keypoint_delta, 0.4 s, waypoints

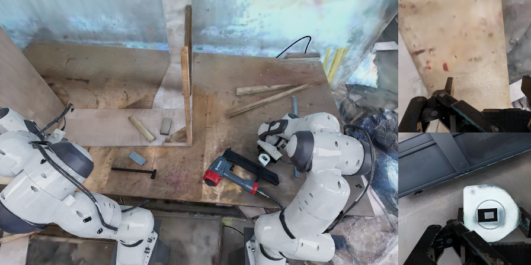R 394 1128 543, -20 97 -17, -64 1 77, 68. L -678 928 445, 0 100 0, -26 -1 -97, 88. Camera 1141, 1 84 54, 100 -1 0

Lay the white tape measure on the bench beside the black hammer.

R494463501475500532527499470
